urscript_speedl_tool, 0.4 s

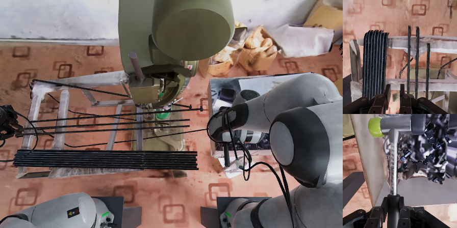R 255 984 253, -3 97 -23, 100 1 -9, 22. L -588 786 259, 1 100 0, -6 0 100, 19. Camera 1130, 0 92 38, 100 0 0

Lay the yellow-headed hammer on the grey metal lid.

speedl(in_tool([0.056, 0.067, -0.089, -0.01, 0.06, 0.22]), a=5) # right
rq_move(255) # right
speedl(in_tool([0.000, 0.000, 0.000, 0.00, 0.00, 0.00]), a=5) # left
rq_move(202) # left
